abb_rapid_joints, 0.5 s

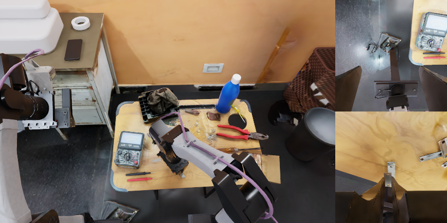R joints 36 95 58 -53 0 1, 192 -90 34, -1 -1 -100, 57 -82 0, 9. L joints 10 87 111 -88 6 9, 278 266 304, 46 -3 -89, -1 -100 3, 87. Camera -7 -30 847, 49 -3 -87, -5 -100 1
T_ROB_R: MoveAbsJ [36.3,95.3,57.7,-52.9,0.4,1.4], vmax, fine, tool0;
T_ROB_R: g_MoveTo 9.2;
T_ROB_L: MoveAbsJ [10.4,86.6,111.0,-87.8,6.1,8.8], vmax, fine, tool0;
T_ROB_L: g_MoveTo 87.0;

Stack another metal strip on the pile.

T_ROB_R: MoveAbsJ [35.7,95.4,56.9,-51.9,0.7,0.2], vmax, fine, tool0;
T_ROB_R: g_MoveTo 0.0;
